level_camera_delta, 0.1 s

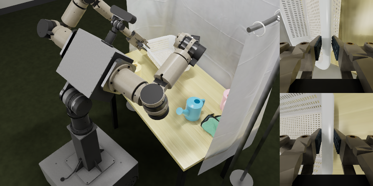R 273 1215 1425, 17 93 34, 40 25 -88, 21. L 49 1215 1607, 59 77 26, -70 64 -32, 20. Base. Camera 1349, 0 72 69, 100 0 0

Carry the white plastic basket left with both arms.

R496505511500497500493 L492505506500497500492 B500500500
